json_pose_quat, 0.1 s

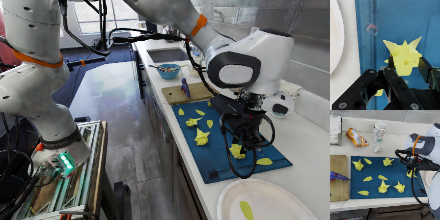R 600 -216 48, 0 1 -100, 3 100 1, 42. Camera 289 -535 451, 17 82 -55, 97 -22 -4
{"arm": {"position": [0.600, -0.216, 0.048], "rotation": [0.000, -0.017, -1.000, -0.003], "gripper": 0.042}}

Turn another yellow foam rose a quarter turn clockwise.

{"arm": {"gripper": 0.068}}
